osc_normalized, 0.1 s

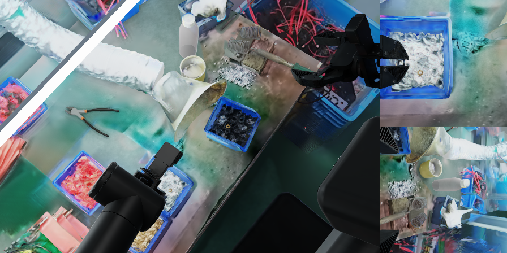R 342 -334 237, 80 13 -58, 16 -99 0, 108. L 381 139 53, 3 -20 -98, -99 -13 0, 12. Camera 176 227 1117, 24 -25 -94, -72 -69 0

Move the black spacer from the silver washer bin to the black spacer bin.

[0.000, 0.000, 0.000, 0.000, 0.000, 0.000, -1.00, 0.000, -0.003, -0.003, 0.000, 0.000, 0.000, 1.00]
